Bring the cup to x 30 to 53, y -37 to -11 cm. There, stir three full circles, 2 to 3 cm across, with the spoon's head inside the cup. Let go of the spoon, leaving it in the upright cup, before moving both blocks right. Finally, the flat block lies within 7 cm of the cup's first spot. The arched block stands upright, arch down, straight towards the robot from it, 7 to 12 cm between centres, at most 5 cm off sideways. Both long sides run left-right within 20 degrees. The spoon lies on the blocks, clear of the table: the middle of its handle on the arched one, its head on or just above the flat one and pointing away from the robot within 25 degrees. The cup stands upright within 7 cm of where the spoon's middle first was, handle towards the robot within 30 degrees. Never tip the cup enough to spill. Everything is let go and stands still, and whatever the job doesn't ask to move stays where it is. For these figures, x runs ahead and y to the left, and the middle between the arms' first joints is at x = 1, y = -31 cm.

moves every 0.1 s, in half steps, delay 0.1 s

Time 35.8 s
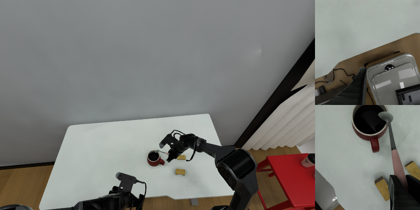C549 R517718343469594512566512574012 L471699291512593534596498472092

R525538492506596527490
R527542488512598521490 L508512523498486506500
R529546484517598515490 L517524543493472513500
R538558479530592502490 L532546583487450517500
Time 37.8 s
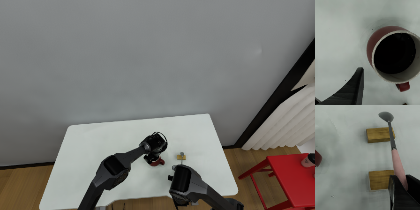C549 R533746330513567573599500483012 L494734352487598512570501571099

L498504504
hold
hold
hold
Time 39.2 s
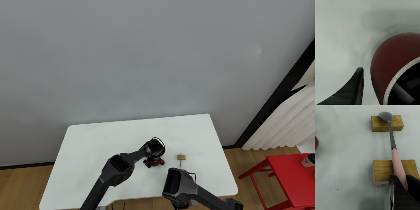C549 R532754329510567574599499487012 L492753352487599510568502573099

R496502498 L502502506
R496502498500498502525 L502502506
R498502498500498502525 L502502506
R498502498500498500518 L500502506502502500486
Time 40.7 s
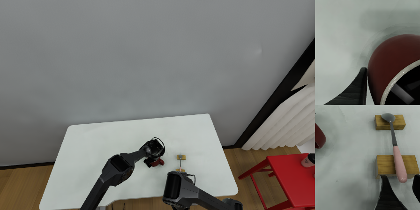C549 R530751325507566575599500490035 L491754353487599510570502571091

R505428464 L420444570506536498490
R508448475 L415446586508542497490
R509474487 L419446592510548495490
R507488492 L420444596513552493490
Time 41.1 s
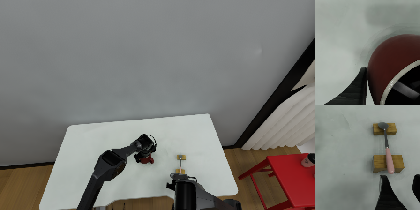C549 R529740320507566575599501490035 L474753359485599508582508557091

R506496494 L424442594515556493490
R504498496 L424442594515556493490
R504498496 L424444594515556493490
R504496496 L424442596513554493490
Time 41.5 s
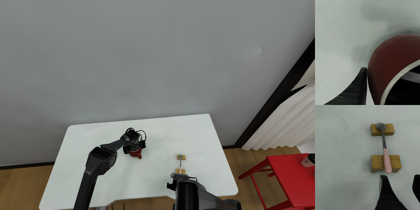C549 R530739320508566575599500489035 L457753370489599510595507531091

R502498498 L426440602515552493490
L424442600515552493490
L420446596514548495490
L419450590512546497490
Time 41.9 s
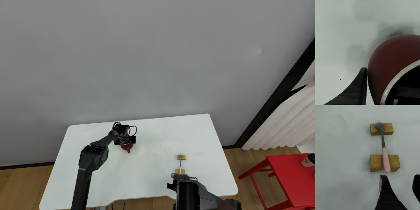C549 R530739319508566574599500489035 L442752382496599514600504503091

L438466579510536497490
L456478569512528495490
L484482551512518495490
L501490536510512495490
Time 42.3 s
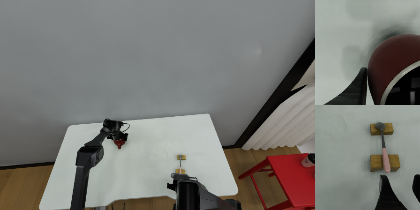C549 R530739319508566574599500489035 L430753391499599514599503483091

L508492525508506497490
L511494517506502496490
L511496511504500496490
L509496511
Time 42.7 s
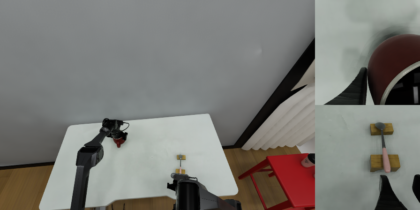C549 R530739319508566574599500489035 L429754393500599516598503480091

L509498509
L509500509
L509500507502500496514
L509498507502500496510
L508468503502500496507
L508436497
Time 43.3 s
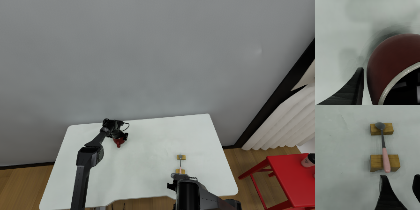C549 R530739319508566574599500489035 L429754392500599515598503480099

L507404491
L505382486
L505390484
L507404483
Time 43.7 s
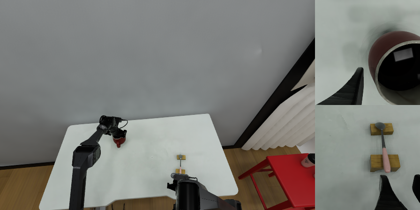C549 R530739319508566574599500489035 L428741392500598517598503480099

L509440487
L511468491
L510484495
L512490495
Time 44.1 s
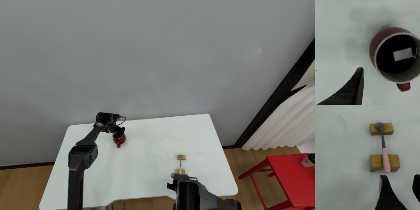C549 R530739319508566574599500489035 L428733391500598517598503480099

L512488495
L512488497
L510490499
L508492499
L506494500
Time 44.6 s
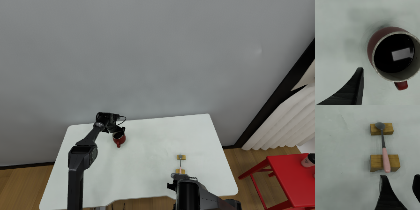C549 R530739319508566574599500489035 L429732390502599517598502481099

L504496500
hold
hold
hold
